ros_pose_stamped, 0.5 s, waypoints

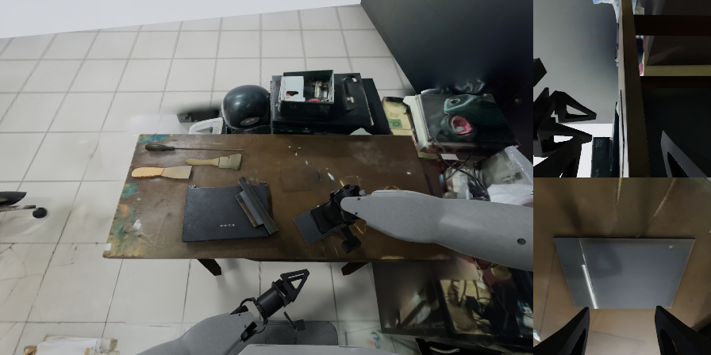R 440 -105 63, 18 9 -98, -46 89 0, 51. L 288 -45 8, 58 -81 -3, -3 1 -100, 61. Base. Head 0 60. Camera 162 58 799, 49 1 -87, 1 -100 0
right_pose: {position: {x: 0.4396, y: -0.1049, z: 0.0626}, orientation: {x: -0.235, y: 0.967, z: 0.025, w: 0.097}}
right_gripper: {position: 0.0514}
left_pose: {position: {x: 0.2883, y: -0.0448, z: 0.0076}, orientation: {x: -0.223, y: 0.680, z: -0.666, w: 0.208}}
left_gripper: {position: 0.0612}
base: {forward: 0.0000, left: 0.0000, turn_left: 0.000}
head: {pan: -0.001, tilt: 1.055}

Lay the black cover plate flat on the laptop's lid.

right_pose: {position: {x: 0.4436, y: -0.1043, z: 0.0666}, orientation: {x: -0.233, y: 0.967, z: 0.028, w: 0.097}}
right_gripper: {position: 0.0523}
left_pose: {position: {x: 0.2893, y: -0.0496, z: 0.0056}, orientation: {x: -0.223, y: 0.680, z: -0.666, w: 0.208}}
left_gripper: {position: 0.0627}
head: {pan: 0.000, tilt: 1.058}
